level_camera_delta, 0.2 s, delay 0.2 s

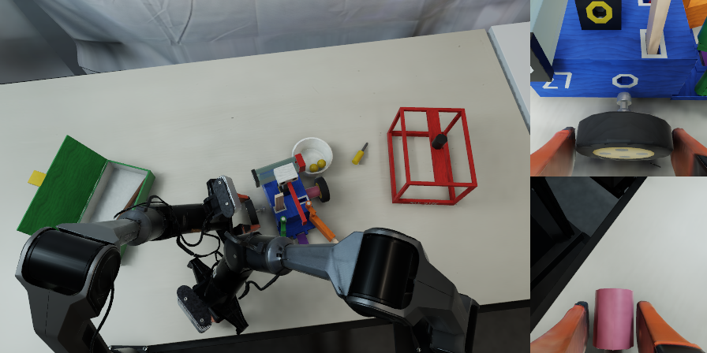R -151 832 59, -44 81 -38, -63 1 77, 24. L -67 833 263, 72 64 27, 34 2 -94, 57. Camera 867, -3 92 39, 100 4 0

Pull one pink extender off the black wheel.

R495519498498500501477 L500500500500500500459
